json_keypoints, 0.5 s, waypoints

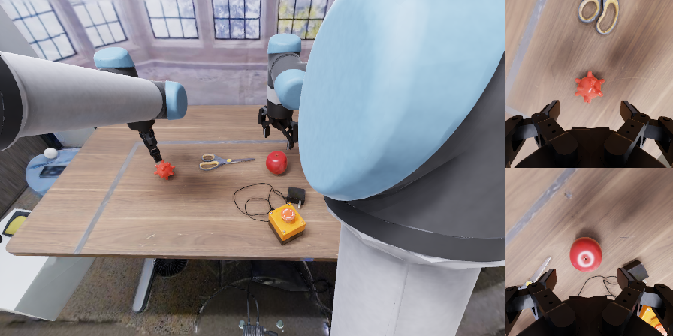R 616 -58 136, 0 0 -100, -67 -74 1, 85. L 589 331 123, 1 -1 -100, -87 -49 -1, 85. Camera 41 8 630, 68 2 -73, 1 -100 -2
{"right": {"points": [615.8, -57.5, 256.0, 650.6, -19.2, 135.8, 580.4, -97.1, 136.3]}, "left": {"points": [588.1, 332.0, 243.1, 543.6, 305.8, 122.7, 635.2, 357.0, 123.5]}}

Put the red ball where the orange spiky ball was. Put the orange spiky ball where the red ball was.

{"right": {"points": [615.5, -56.7, 251.9, 649.6, -18.1, 131.5, 579.4, -96.0, 132.3]}, "left": {"points": [587.1, 333.2, 239.7, 541.8, 307.0, 119.6, 633.4, 358.3, 119.7]}}
